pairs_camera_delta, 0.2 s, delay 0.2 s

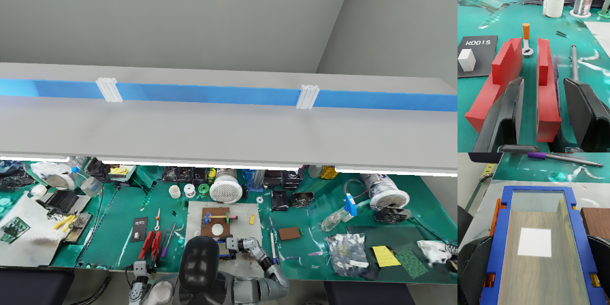R -45 485 926, -93 26 26, -4 -77 64, 74. L -382 497 903, 0 -57 82, 100 1 1, 33. Camera 1090, 2 -64 -76

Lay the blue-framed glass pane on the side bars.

R: position x=+0 y=+3 z=+2 rotation rx=+0.0 ry=-0.2 rz=-0.3 grip=-41 | L: position x=+0 y=+0 z=+0 rotation rx=+0.0 ry=+0.0 rz=-0.1 grip=+1
